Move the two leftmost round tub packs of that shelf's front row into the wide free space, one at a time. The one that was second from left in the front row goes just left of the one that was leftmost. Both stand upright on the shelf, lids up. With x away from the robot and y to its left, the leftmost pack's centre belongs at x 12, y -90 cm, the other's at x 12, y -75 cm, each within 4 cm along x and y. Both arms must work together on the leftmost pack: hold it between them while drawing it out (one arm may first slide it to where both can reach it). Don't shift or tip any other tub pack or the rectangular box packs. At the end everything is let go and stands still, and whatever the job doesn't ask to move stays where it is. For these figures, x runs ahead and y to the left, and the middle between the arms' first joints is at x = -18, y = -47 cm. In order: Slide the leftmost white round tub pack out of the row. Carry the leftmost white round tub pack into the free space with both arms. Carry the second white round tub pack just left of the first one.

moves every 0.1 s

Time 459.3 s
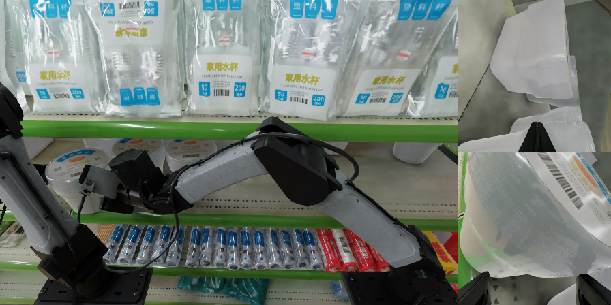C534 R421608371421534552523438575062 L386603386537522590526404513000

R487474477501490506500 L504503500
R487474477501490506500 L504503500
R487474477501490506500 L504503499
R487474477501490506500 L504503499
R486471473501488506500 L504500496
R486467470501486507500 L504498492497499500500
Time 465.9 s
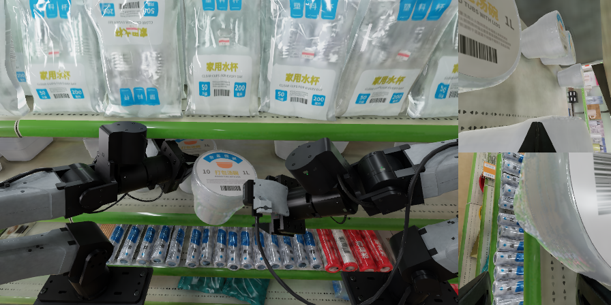C534 R513600343436564543503447585062 L483587371568530567543410496000

R490486503504499504500 L513500491497507498500
R490486503504499504500 L512500491497507498500
R496486504504499504500 L519501492497506497500
R502486506504499503500 L526502492498506498500
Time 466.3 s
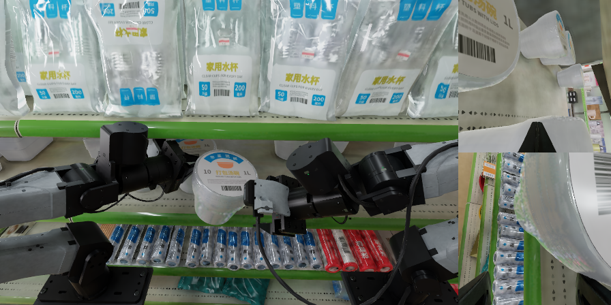C534 R513601343436564543503447585062 L483587371568529567543410496000

R510486508505499502500 L535503493498505498500
R514485509505498502500 L538504493498504498500
R516484510505497503500 L541504492498503498500
R515482511506496504500 L543501492499502497500
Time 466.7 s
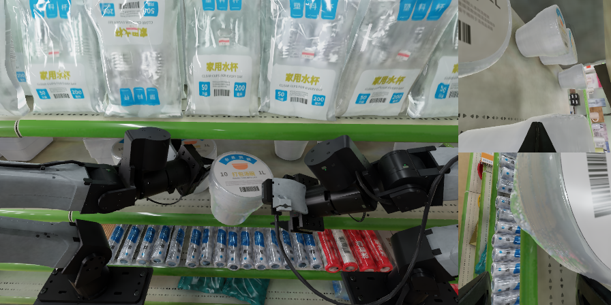C534 R524602346440566544503447584061 L493591372566529569544411496000

R514482510506495504500 L545498493500502496500
R513483508506494504500 L548494493500503495500
R513484505505492504500 L550488493502504494500
R513486502504490503500 L552483493503504493500
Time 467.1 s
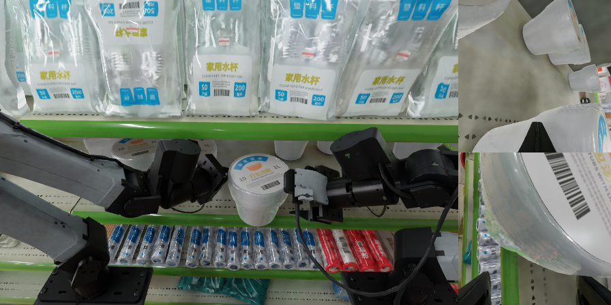C534 R536599352443564552510443581061 L502597372562533571549413497000

R512489498503488502500 L553475496505504490500
R510494496502487502500 L552472498506503489500
R508498494501487501500 L550473499506503489500
R506499492500487501500 L548473498506503490500
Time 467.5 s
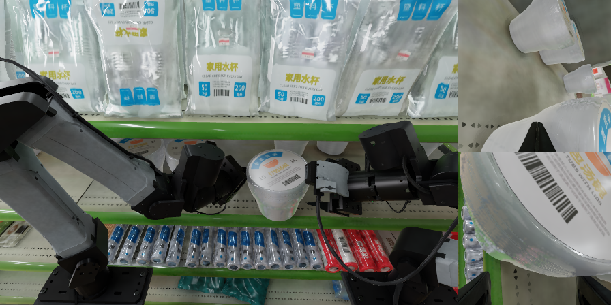C534 R545597355444561556513440579061 L511597373562528573548413493000

R504500491499487502500 L547473498506504490500
R502500491499487503500 L546473498507504490500
R501500492499487503500 L545473499507505490500
R499501491499487503500 L544475498506505490500
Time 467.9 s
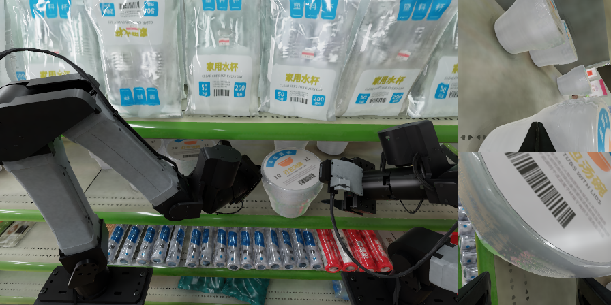C534 R553598357448562559515439578061 L520596374562523575547412489000

R491500489499485504500 L537476496505505491500
R489499489499485504500 L535477495504506491500
R489500490499486505500 L535476495504506491500
R490499491499487505500 L537476495504507490500
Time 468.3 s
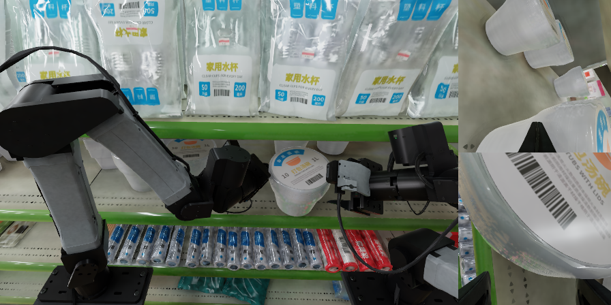C534 R558599358451562561517438577061 L525596376562520576546412486000

R486498490499486505500 L533477493504507491500
R484498490498485505500 L531478492504507491500
R484498490498486506500 L531478492503507491500
R485498491498487506500 L533478492503507491500
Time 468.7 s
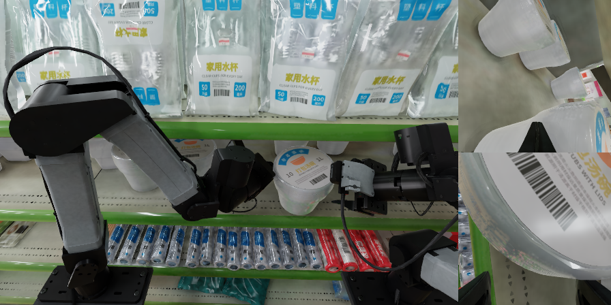C534 R561599358452563561517438577061 L527596377562518577545412484000

R484498491498487506500 L532478492503507491500
R484498491498486507500 L532479491503508491500
R484498491498486507500 L532479490503508491500
R481497491498486507500 L530479489503508492500
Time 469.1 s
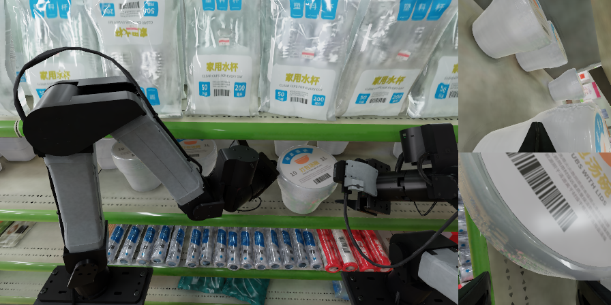C534 R563599359453562562519438576061 L529595378562516577544412483000

R479498490498485507500 L527480489502508492500
R478498490498485507500 L526480488502508492500
R478498490498485507500 L526480488501508492500
R478497490498486507500 L526480488501508492500
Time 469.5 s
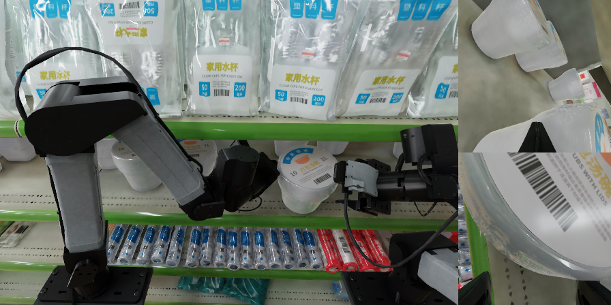C534 R563600359453562562518438576061 L530595378562516577545412483000

R478497490497486507500 L526480488501508491500
R478497490497486507500 L526480488501508491500
R478497490498486507500 L526480488501508492500
R481497491498486508500 L531479489502509491500
R484497492498487509500 L536477490503509490500
R487496494499488510500 L543476492505509489500
R489496495500488510500 L547477492506510489500
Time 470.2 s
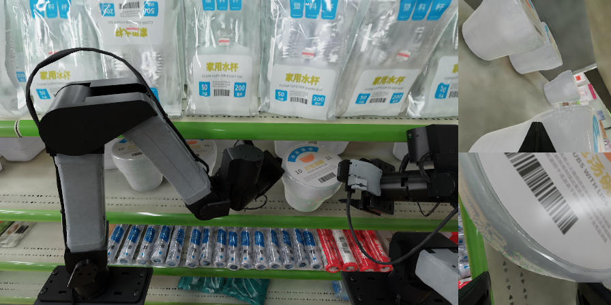C534 R566600359455562564521438575061 L533594379562513577543412481000

R489496496501488511500 L550478492506511490500
R489495497502487512500 L552479491506512491500
R488493498503486513500 L554480490506513491500
R488491499505486514500 L555481489506514491500
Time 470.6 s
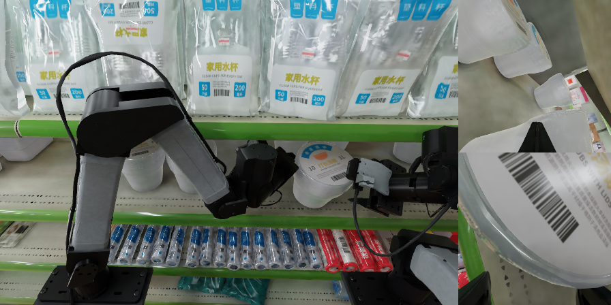C534 R574602362462563568530439573061 L542592383562506578538411476000

R489490501507486514500 L557486488506515492500
R491489503509487513500 L558490486505516493500
R494488505510488513500 L560495486505516495500
R497487507511489513500 L561498485505517496500
